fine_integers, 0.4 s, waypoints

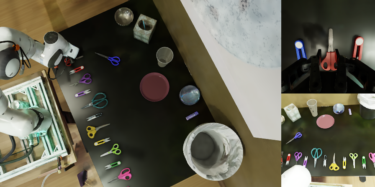R 303 314 33, 1 1 -100, -1 -100 -1, 37. Camera 559 -240 1414, 4 12 -99, 93 -37 -1
30318,31394,3319,-31282,159,-171,3663

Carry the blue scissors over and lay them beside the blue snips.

35555,28522,8175,-31269,3468,-2,5316
